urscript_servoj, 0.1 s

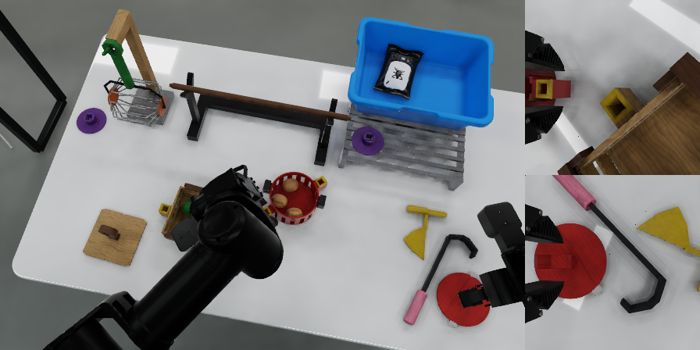R joints -49 -69 71 -102 -98 69 -24, 321 -360 60, 0 0 -100, 41 -91 0, 44. L joints -12 5 -34 -100 129 -75 64, 414 71 30, 23 -26 -94, 76 65 1, 39. Camera 142 22 896, 39 7 -92, 18 -98 0
servoj([-0.8637, -1.2116, 1.2460, -1.7775, -1.7077, 1.2081, -0.4254]) # right
rq_move(141) # right
servoj([-0.2054, 0.0856, -0.5945, -1.7382, 2.2464, -1.3164, 1.1155]) # left
rq_move(155) # left

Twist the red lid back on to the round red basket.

servoj([-0.8545, -1.1924, 1.2553, -1.7559, -1.6865, 1.2000, -0.4130]) # right
rq_move(252) # right
servoj([-0.2114, 0.0862, -0.5957, -1.7293, 2.2470, -1.3190, 1.1226]) # left
rq_move(235) # left
